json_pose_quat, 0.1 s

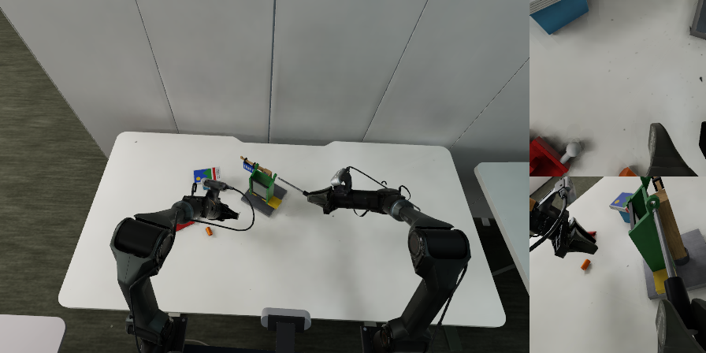R 391 -105 177, 24 86 -44, 76 -45 -47, 14. L 373 196 73, 37 -16 -91, -25 -97 6, 27. Camera -80 48 1042, 53 0 -85, 4 -100 3
{"right": {"position": [0.391, -0.105, 0.177], "rotation": [0.422, -0.791, -0.308, -0.318], "gripper": 0.014}, "left": {"position": [0.373, 0.196, 0.073], "rotation": [0.056, 0.971, -0.119, 0.199], "gripper": 0.027}}

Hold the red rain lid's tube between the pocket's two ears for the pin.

{"right": {"gripper": 0.000}, "left": {"position": [0.373, 0.227, 0.069], "rotation": [0.019, 0.964, -0.217, 0.152], "gripper": 0.029}}
